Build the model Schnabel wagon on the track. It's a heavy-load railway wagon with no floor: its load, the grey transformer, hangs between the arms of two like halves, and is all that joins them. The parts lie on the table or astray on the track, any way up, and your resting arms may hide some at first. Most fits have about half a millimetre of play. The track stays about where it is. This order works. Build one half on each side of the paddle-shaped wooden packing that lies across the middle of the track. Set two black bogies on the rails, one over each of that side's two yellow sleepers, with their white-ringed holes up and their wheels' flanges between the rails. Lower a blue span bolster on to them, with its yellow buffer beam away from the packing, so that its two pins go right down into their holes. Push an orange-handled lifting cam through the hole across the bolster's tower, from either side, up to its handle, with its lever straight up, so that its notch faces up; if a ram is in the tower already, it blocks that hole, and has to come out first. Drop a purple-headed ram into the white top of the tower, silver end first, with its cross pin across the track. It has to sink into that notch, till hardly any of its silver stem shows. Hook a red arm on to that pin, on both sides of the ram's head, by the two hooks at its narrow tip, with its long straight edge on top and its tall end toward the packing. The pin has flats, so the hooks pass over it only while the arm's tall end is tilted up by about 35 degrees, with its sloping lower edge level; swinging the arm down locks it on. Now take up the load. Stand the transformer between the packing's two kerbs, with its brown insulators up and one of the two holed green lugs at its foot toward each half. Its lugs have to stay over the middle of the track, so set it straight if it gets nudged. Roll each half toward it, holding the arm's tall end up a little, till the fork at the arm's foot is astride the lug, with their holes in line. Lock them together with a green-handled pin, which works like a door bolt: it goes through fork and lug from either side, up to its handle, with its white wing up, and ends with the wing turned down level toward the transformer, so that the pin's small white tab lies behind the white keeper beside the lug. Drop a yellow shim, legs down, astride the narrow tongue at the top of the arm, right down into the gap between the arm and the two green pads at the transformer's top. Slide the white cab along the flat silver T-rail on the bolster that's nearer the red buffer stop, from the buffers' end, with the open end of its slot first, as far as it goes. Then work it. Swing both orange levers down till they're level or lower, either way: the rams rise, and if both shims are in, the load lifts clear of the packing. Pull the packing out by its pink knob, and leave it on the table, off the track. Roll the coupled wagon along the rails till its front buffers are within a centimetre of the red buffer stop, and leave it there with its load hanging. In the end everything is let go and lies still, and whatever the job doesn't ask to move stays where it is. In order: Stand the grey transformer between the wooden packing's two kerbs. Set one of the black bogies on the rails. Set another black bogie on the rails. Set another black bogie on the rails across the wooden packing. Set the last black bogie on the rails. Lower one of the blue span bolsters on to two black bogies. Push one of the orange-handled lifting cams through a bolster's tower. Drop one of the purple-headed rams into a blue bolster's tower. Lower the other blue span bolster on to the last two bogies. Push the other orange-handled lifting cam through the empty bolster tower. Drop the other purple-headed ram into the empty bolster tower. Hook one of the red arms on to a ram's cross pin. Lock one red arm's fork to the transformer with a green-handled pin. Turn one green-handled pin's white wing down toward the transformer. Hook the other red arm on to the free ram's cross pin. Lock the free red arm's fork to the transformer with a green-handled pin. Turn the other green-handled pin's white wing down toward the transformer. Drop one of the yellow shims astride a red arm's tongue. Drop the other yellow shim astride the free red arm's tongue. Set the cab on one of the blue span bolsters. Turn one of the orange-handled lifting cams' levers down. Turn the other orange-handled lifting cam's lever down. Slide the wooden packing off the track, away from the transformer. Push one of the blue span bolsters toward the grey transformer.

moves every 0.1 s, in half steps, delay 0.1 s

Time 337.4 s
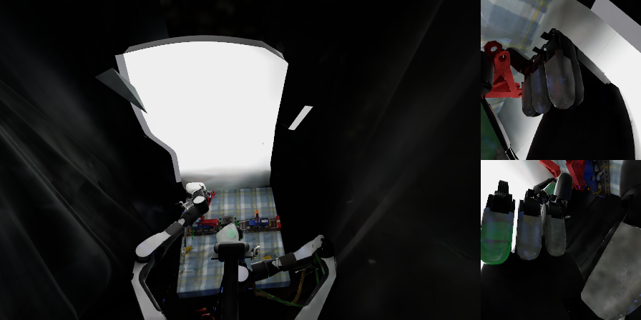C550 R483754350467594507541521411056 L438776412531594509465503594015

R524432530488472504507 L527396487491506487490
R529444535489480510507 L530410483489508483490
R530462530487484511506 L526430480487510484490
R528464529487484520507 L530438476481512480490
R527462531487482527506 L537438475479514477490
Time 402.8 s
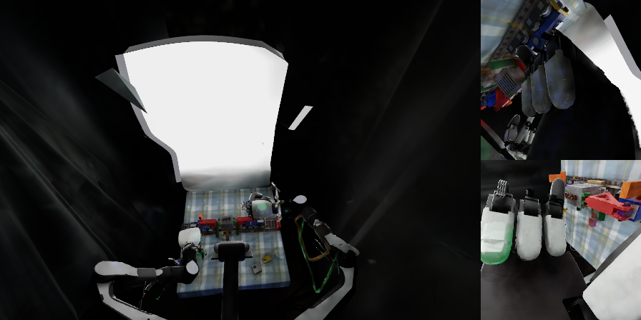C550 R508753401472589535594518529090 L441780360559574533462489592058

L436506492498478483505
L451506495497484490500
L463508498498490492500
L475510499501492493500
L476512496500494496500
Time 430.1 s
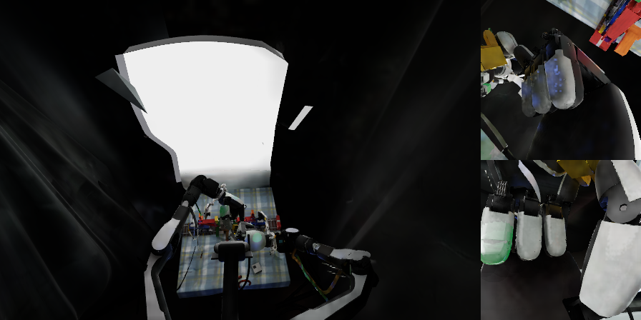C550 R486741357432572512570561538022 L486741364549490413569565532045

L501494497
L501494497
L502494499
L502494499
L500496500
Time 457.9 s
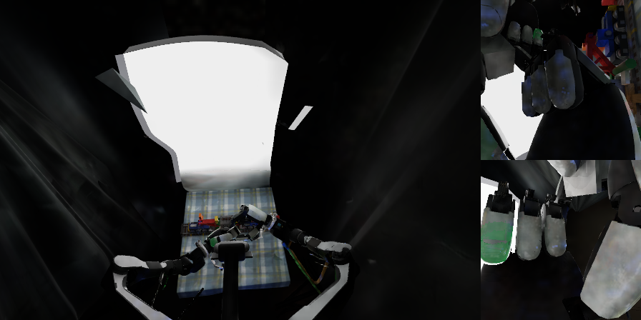C550 R486741358432474432555543428041 L484746358545417532548553570029

R548450503502500499507
R572426509502502499506
R556446510504504498505
R530478512505506497505
R508500503503502496505
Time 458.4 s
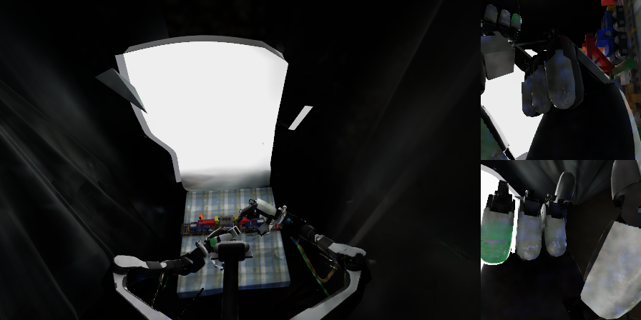C550 R496729359432474432554544429043 L484746358545417532548553570029

R499504498501500497505
R500504500499500498505
R500504500499500498505
R500504500499500498505
R500502500499500498505
R500500500500500500505
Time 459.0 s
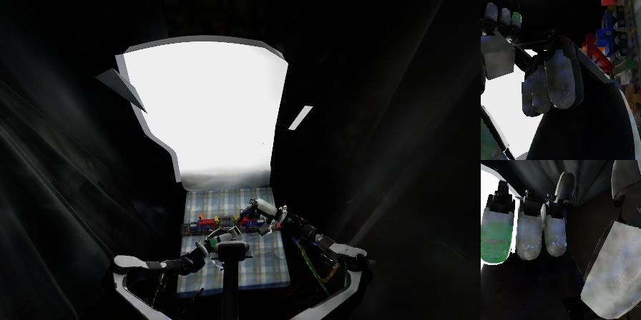C550 R496730358432475432555543429044 L484746358545417532548553570029

R500500500500500500505
R500500500500500500505
R500500500500500500505
R528500511499502494509 L505490506507504505490
R555500522498504487509 L513480513515506513490
R577500533501506484508 L518472518519506515490
R560500530503508487506 L508478516512504510490
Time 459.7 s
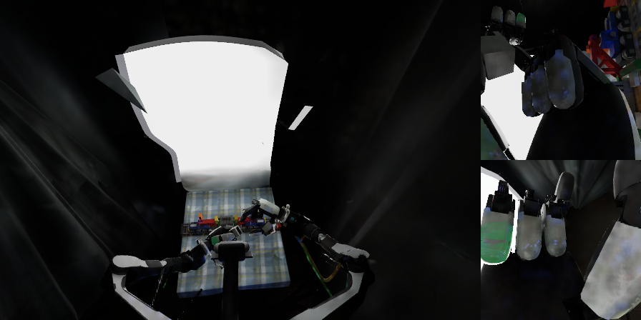C550 R503731360431477432558538428047 L486743359551417525547551572029

R559502529502508481513 L510486515513504513490
R564504526497508472513 L514492515517506521490
R558504527500508473511 L513490516516506519490
R568502533502512472514 L514488520519506520490
R572506531499510467513 L517490521522508527490
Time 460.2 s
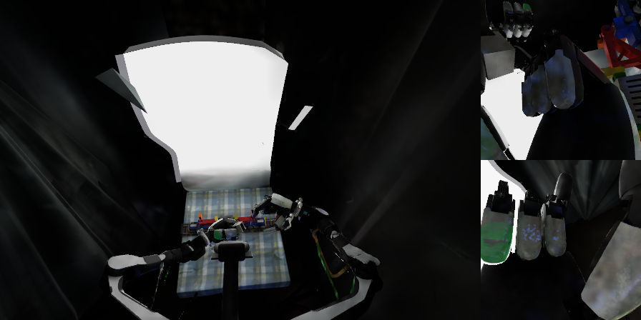C550 R515732365425490435561526425057 L490740362563423510545547576029

R552504523499508476510 L513492516515504517490
R552502528501510475513 L512490519515502517490
R559508524497510468511 L516496519519506524490
R566514530499510462515 L521494521521508530490
R571516534501512462512 L523492524524506530490
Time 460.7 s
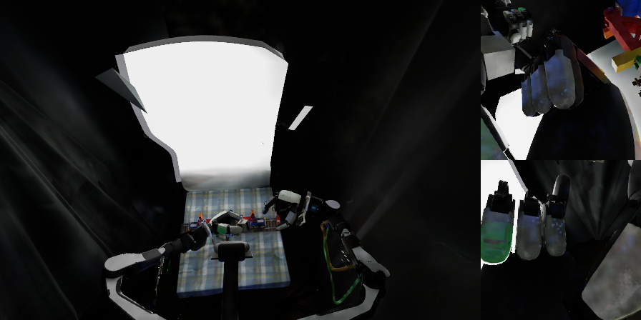C550 R528735370422508439562505422068 L494739365578438494540543581029

R565520532501512462515 L525494523524506530490
R559522529501510462512 L525494523523506529490
R556526528499508462515 L527496522521504530490
R556532528499508462512 L528498520522504531490
R551538526498506465514 L527496518519504529490
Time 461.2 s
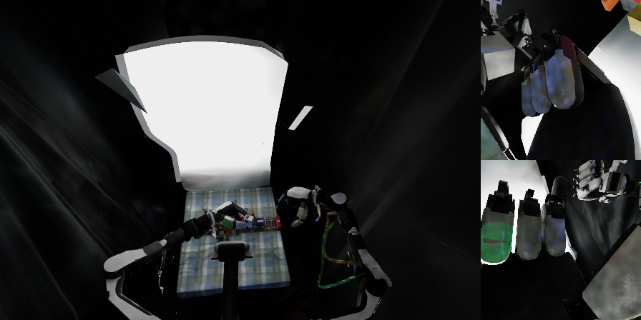C550 R544743376424534445553483417082 L499739370591465480533535588029

R550544524498506465512 L527498518521506528490
R530530516497504477509 L520498513513504518490
R525534514496504479507 L519498511510502515490
R530548514497504477505 L519504511512502521490
R537558515496504475505 L519502511515502521490
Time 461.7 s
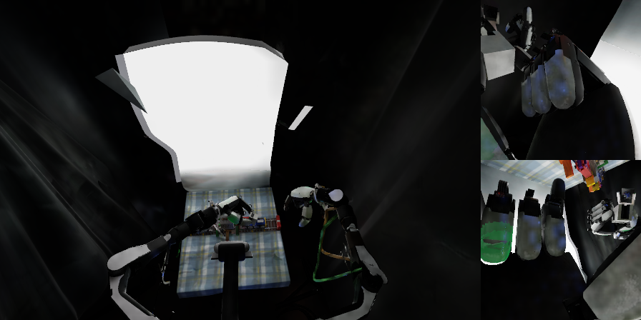C550 R553752380431549447544471415089 L503740373595487473529529591029

R534562514496504479500 L521500510514504520490
R529568513497504481500 L521502510512504521490
R525574510496504482500 L523502511512502519490
R514548506496504488500 L516500505506500513490
R510550506499502494500 L516502505507502514490
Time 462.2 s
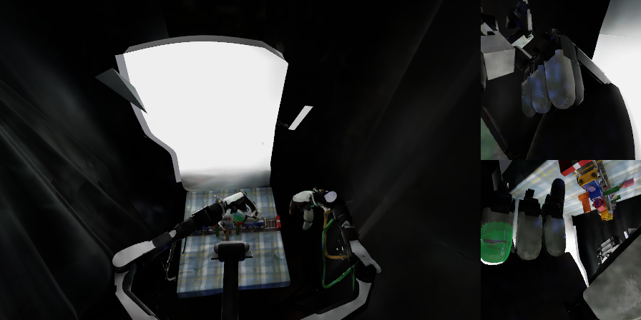C550 R561767382438558448536462415090 L507740376596505471527523594029

R510562506500502496500 L515504508512502519490
R515580504496502493500 L521502510512502521490
R510554502497502495500 L516500505508502512490
R500526500 L521504507511502517490
R496506502 L522512513516502528490
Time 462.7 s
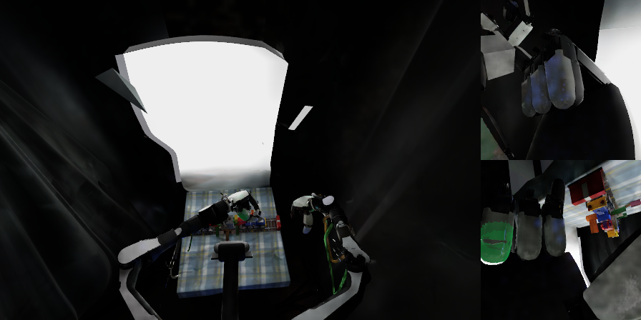C550 R562778384439560448534461414090 L509742378593521471525518595029

L528512515519502533490
L535510512519502533490
L537514511517502534490
L537516511517502534490
L537520511515500535490
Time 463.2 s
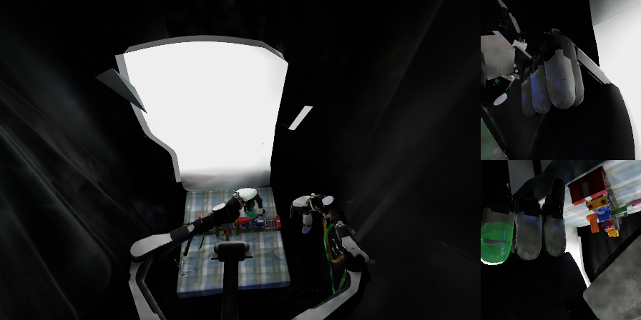C550 R562778384439560449534462414090 L514746383582552477522509597029

L537522511515498535490
L537528511515498535490
L538532508514496538490
L538540508512494537490
L538546505510492538490
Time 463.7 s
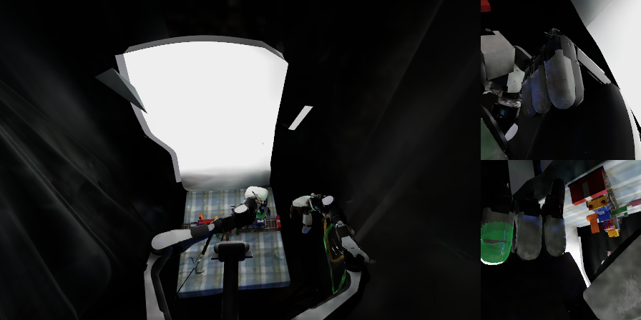C550 R562778384439560449534462414090 L520752387562577489516501599029

L537556506509488536490
L537560506506484535490
L534566501502482530490
L529562499498484523490
L523552497497486517490
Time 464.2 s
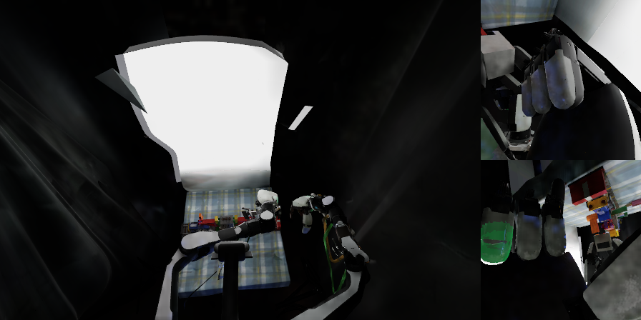C550 R562778384439560449534462414090 L525765390541591499503499600029

L516538501499488512490
L506530499499492507490
L501526497500496504490
L497524499
L495522498
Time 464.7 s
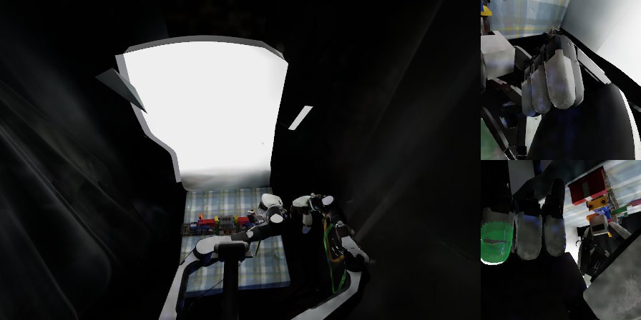C550 R562778384439560449534462414090 L527772390535594501497500600029

L495520498499496503490
L496518500
L497518499
L497516499
L499510498
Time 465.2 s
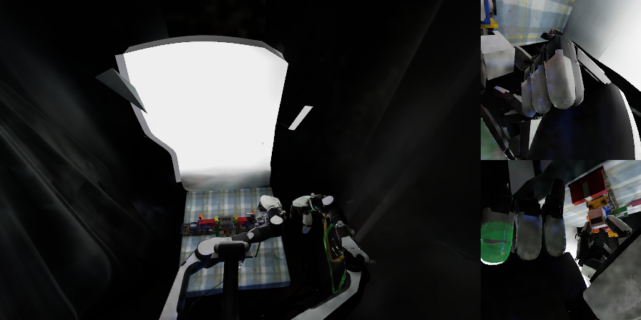C550 R562778384439560449534462414090 L526775390534594501496500600029

L499504498
hold
hold
L497506499
L495512498497500499490
L495512498
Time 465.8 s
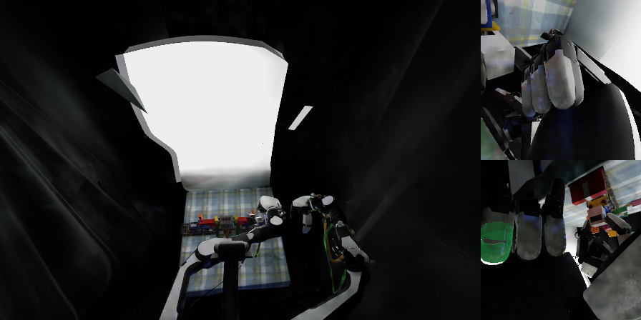C550 R562778384439560449534462414090 L526776390534594501496500600029

L497506499
hold
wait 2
L495500498
L488500499
L487500500
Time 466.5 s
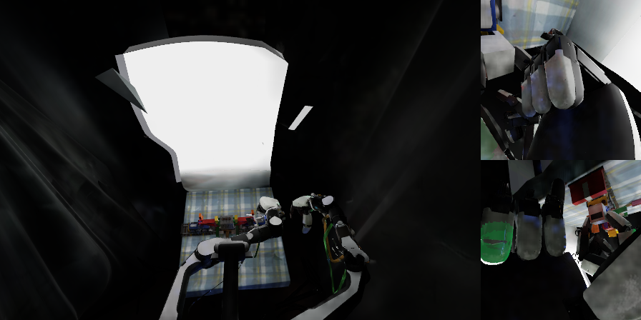C550 R562778384439560449534462414090 L525777390535594500496501600029

L484502499
L484502499
L484502499
L489502501
L492502502
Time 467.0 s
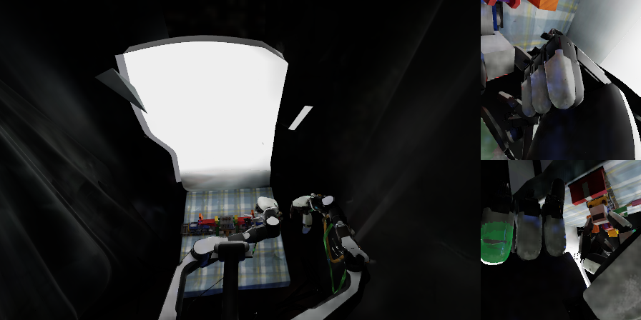C550 R562778384439560449534462414090 L522777390535594500496502600029

L496502500
hold
hold
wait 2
L503500501
L510498502
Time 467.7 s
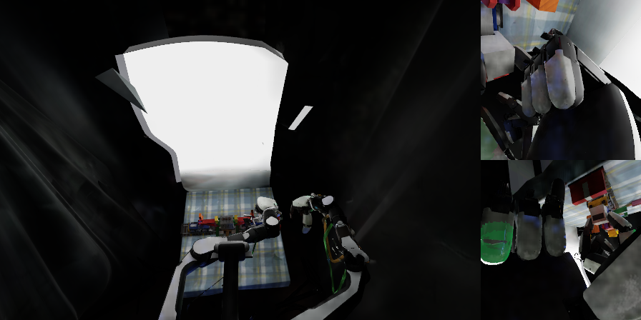C550 R562778384439560449534462414090 L522777390536593500496501600029

L514498502
L518498500
L521498498
L519498497
L514498497
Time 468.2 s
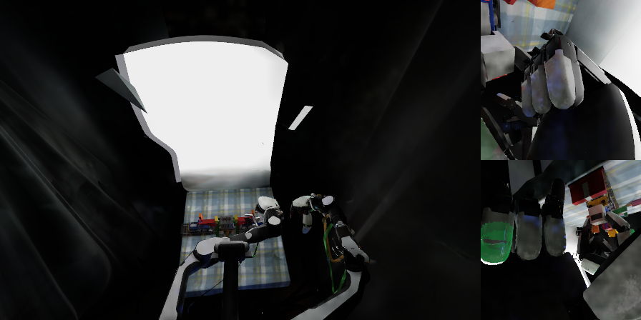C550 R562778384439560449534462414090 L524777390534594501495501600029

L510498497
L510498497
L510498497
L510498497
L507498496
